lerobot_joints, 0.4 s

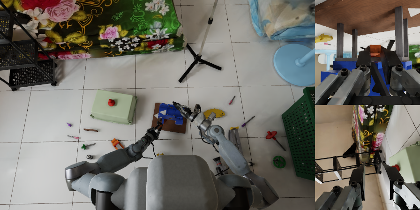R joints -68 50 4 102 120 -20 -2, 470 -52 328, 64 74 -18, -15 -11 -98, 24. L joints 52 -50 42 -86 144 8 17, 389 24 95, 67 -55 -50, 64 77 0, 14. Camera 59 51 1515, 32 0 -95, 0 -100 0
{"right_j1.pos": -67.8, "right_j2.pos": 49.9, "right_j3.pos": 4.1, "right_j4.pos": 102.2, "right_j5.pos": 119.9, "right_j6.pos": -20.2, "right_j7.pos": -2.0, "right_grip.pos": 24, "left_j1.pos": 52.0, "left_j2.pos": -49.8, "left_j3.pos": 42.4, "left_j4.pos": -85.9, "left_j5.pos": 144.0, "left_j6.pos": 8.1, "left_j7.pos": 16.8, "left_grip.pos": 14}

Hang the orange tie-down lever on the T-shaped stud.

{"right_j1.pos": -67.8, "right_j2.pos": 49.9, "right_j3.pos": 4.1, "right_j4.pos": 102.2, "right_j5.pos": 119.9, "right_j6.pos": -20.2, "right_j7.pos": -2.0, "right_grip.pos": 25, "left_j1.pos": 58.5, "left_j2.pos": -59.3, "left_j3.pos": 41.0, "left_j4.pos": -87.2, "left_j5.pos": 145.5, "left_j6.pos": 6.5, "left_j7.pos": 36.7, "left_grip.pos": 0}
